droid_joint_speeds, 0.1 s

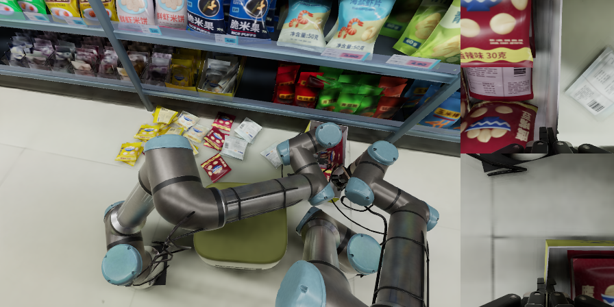R joints 51 -126 146 -111 -90 -24, 253 -418 102, 0 1 -100, 26 97 1, 4. L joints 16 -52 72 -123 -71 -56, 432 -307 135, 38 -11 -92, 27 96 0, 3. Camera -39 23 1003, 46 0 -89, -4 -100 -2

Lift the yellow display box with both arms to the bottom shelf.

[0.11, -0.05, -0.11, 0.17, 0.00, 0.11, 0.96, 0.02, -0.09, 0.02, 0.07, 0.00, 0.02, 0.98]
